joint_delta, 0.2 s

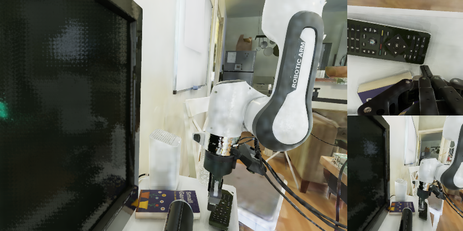R joints -4 39 4 -133 -11 175 9, 488 24 65, 4 4 -100, -2 100 4, 0. Camera 504 462 420, 23 -95 -23, -97 -24 4

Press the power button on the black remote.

R510517494507500511505499
